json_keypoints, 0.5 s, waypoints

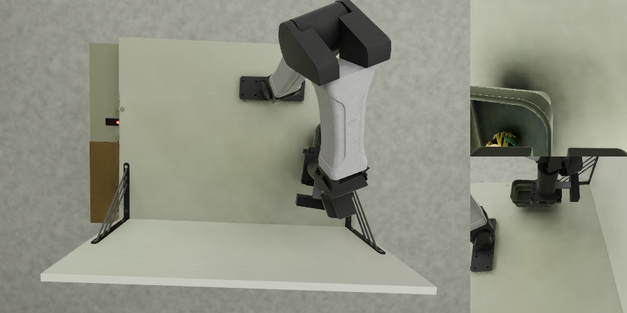R 176 125 61, -3 16 -99, -8 -98 -16, 3. Camera 154 -112 717, 8 1 -100, -4 100 1
{"arm": {"points": [179.2, 106.1, 179.5, 177.0, 136.4, 62.8, 175.3, 114.1, 59.3]}}

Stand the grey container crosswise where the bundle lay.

{"arm": {"points": [173.8, -24.4, 186.9, 190.9, 1.8, 70.7, 179.0, -14.0, 67.1]}}
